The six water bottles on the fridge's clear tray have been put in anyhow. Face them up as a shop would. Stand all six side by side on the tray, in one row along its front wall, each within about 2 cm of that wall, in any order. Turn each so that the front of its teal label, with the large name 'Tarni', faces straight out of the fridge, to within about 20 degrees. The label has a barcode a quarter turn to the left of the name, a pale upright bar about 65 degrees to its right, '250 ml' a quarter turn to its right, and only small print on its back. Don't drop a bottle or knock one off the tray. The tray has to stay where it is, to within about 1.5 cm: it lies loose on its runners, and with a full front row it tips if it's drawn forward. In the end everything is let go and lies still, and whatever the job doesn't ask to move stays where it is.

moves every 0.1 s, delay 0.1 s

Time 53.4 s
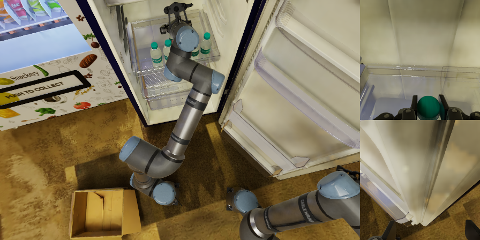C573 R632693268505587549600499491087 L480703427485562577598502518030

L484497480501544498490
L484497480501543498490
L487499483501536498490
L489501485501530499490
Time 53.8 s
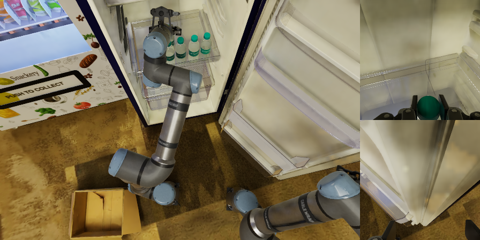C573 R632693268505587549600499491087 L477703423511563577599501486030

L493503489501520499490
L495505493501512499490
L498505496500506500514
L499504498500503500514
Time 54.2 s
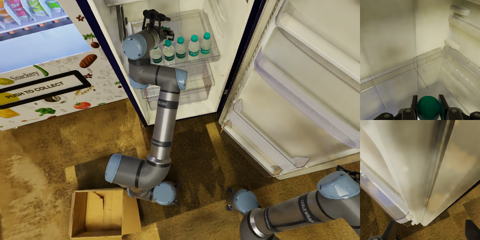C573 R632693268505587549600499491087 L474703420526562574594500467030

L500503499500502500514
L500502499500501500514
L500501499500501500511
hold
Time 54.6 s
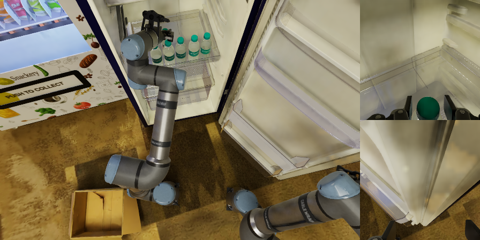C573 R632693268505587549600499491087 L474704420528562573594500465044

hold
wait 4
L500500500500493500500
L499500501500486501500
L498500501501475501500
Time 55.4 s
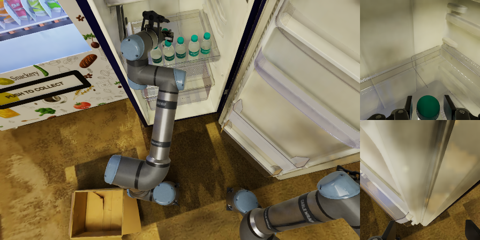C573 R632693268505587549600499491087 L474704420526562574594500467043

L498500501501467502500
L497500501501461502500
L497499500501457502500
L497499499501455502500
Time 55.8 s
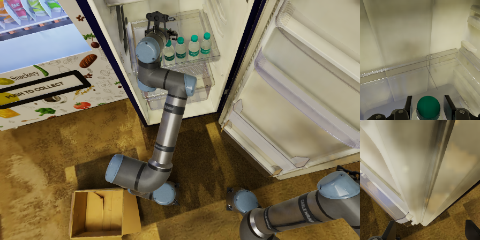C573 R632693268505587549600499491087 L474705420507563578599501490043

L497498499502454503500
L497497499502454503500
L498498499502454503500
L498497499502455503500
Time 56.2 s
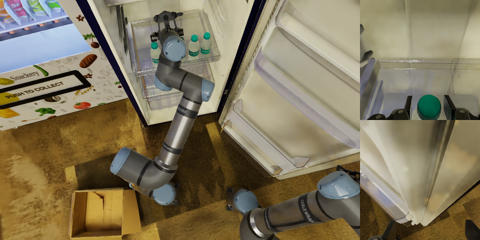C573 R632693268505587549600499491087 L472705420473562573595503532043

L499497499502457504500
L499497499502464503500
L500498499502471503500
L500498500502481502475
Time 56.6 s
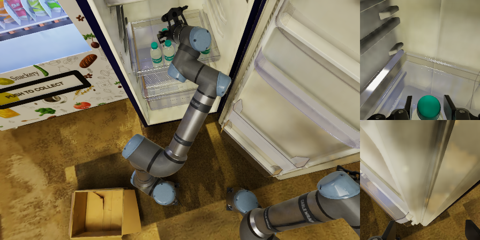C573 R632693268505587549600499491087 L472705420450561562580505560043

L501499500501488502475
L501500500501494501475
hold
L501498501500499500484
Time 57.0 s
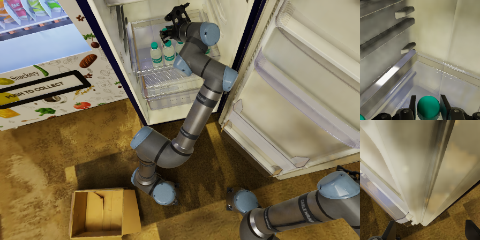C573 R632693268505587549600499491087 L472704419442560555572505570030

L501497501500500500489
L501494501500500500489
L501493501500500500489
L501494501
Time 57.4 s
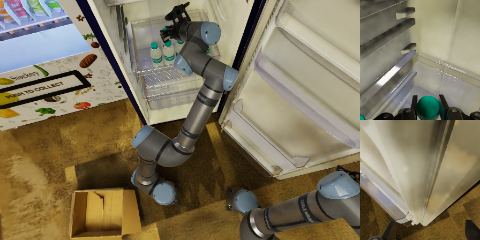C573 R632693268505587549600499491087 L472703419442560555571505570030

L501496501
L501497501
hold
hold
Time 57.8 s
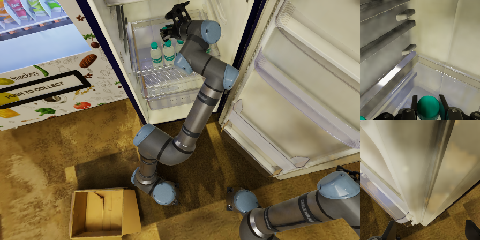C573 R632693268505587549600499491087 L472702420442560555571505570030

hold
hold
hold
hold
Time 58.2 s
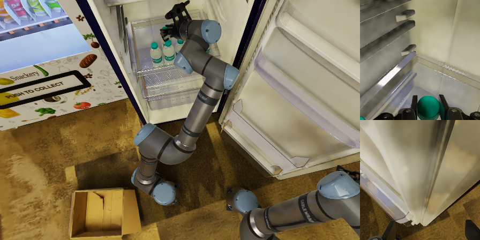C573 R632693268505587549600499491087 L472702420442560555571505570030

L493500499500502500490
L487500499500504500490
L472500496500509500490
L458499493500513499490
L448498488500517499490
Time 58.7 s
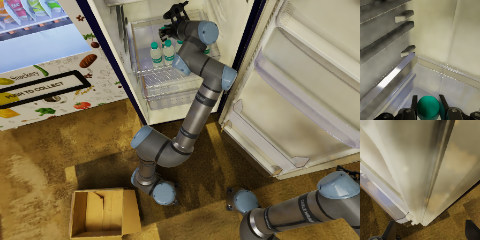C573 R632693268505587549600499491087 L468702420444560558575505566030

L442498483500520499490
L444498477500521499490
L448497472500522499490
L458497467500521499490
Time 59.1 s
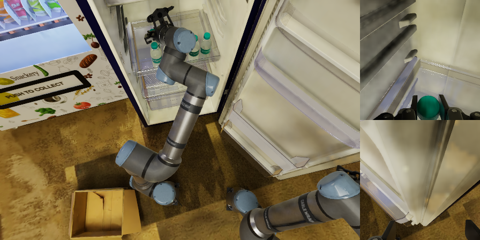C573 R632693268505587549600499491087 L455702416455561566585505553030

L467497463500520499490
L478497460500518499490
L486497458500517499490
L494500462500514499490
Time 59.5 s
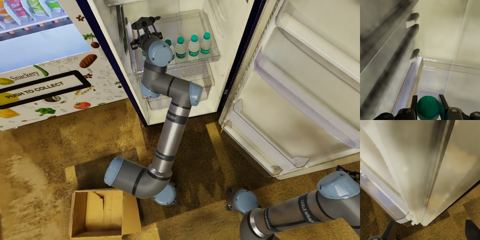C573 R632693268505587549600499491087 L448701407467561572592504539030

L499502465500512499490
L500504475500508499490
L500506483500505500490
L500505490501503500514
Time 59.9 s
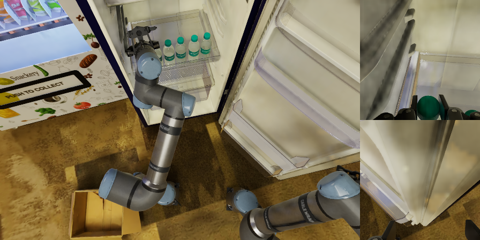C573 R632693268505587549600499491087 L447702400474562574595504531030

L499504495501501500514
L499503497500500500514
L500502498500500500514
L500501498500500500511
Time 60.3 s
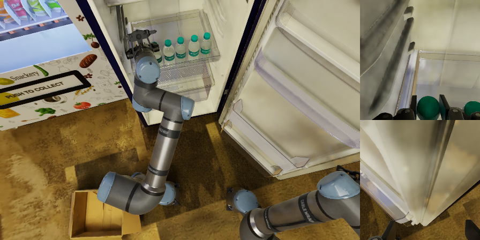C573 R632693268505587549600499491087 L447702399475561575596504529038

hold
hold
hold
hold
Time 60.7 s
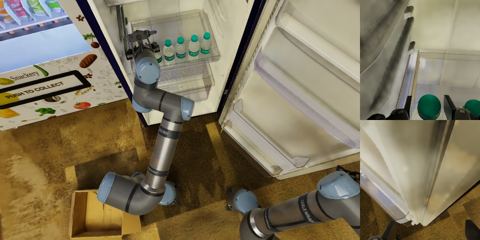C573 R632693268505587549600499491087 L447703398475561575596504529043

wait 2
L502493496
L503487492499501499500
L509479485498503499500
L515472479498506499500
L529469469496511498500
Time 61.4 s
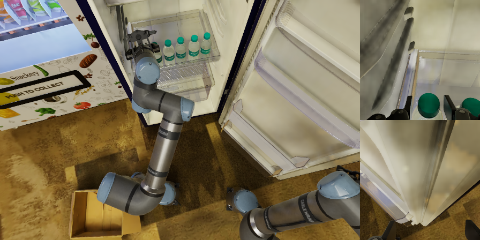C573 R632693268505587549600499491087 L449700396476562575596503528043

L540467461495516498500
L552470453494521498500
L560473449493524498500
L560479450493525498500
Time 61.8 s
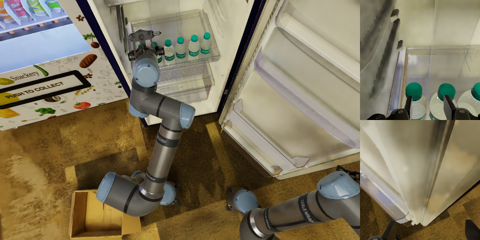C573 R632693268505587549600499491087 L457693388485565575599503517043

L558484453493524498500
L548489461494520499500
L538492469495517499500
L526495479497511500500
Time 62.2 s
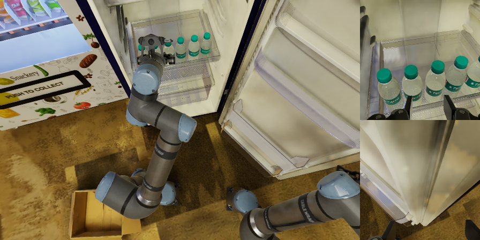C573 R632693268505587549600499491087 L472689377502570572600502495043

L516497487498507500500
L508498493499504500500
L504499496
L502499498
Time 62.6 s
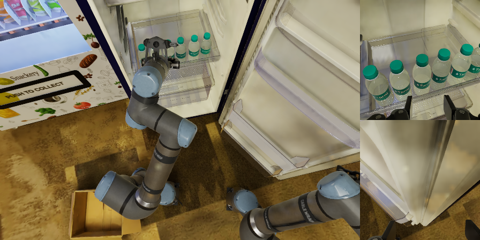C573 R632693268505587549600499491087 L476688374506571570599501490043

hold
hold
hold
hold
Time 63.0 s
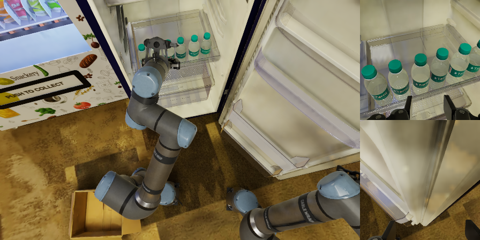C573 R632693268505587549600499491087 L476688373507571570599501489043

hold
hold
hold
hold
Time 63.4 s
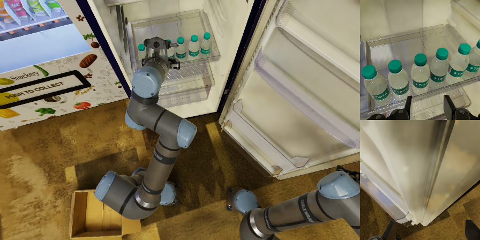C573 R632693268505587549600499491087 L476688373507571570599501489043

hold
hold
hold
hold
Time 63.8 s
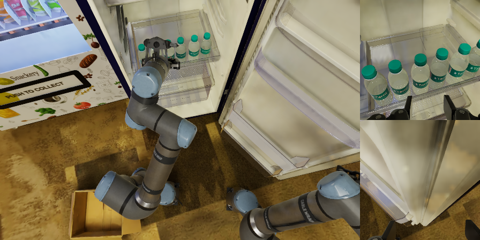C573 R632693268505587549600499491087 L476688373507571570599501489043

hold
hold
hold
hold
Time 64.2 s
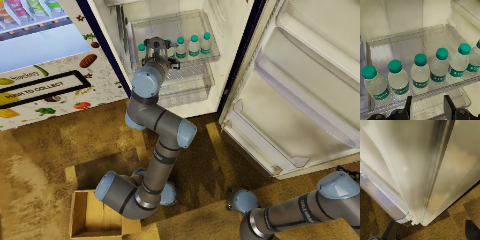C573 R632693268505587549600499491087 L476688373507571570599501489043

done
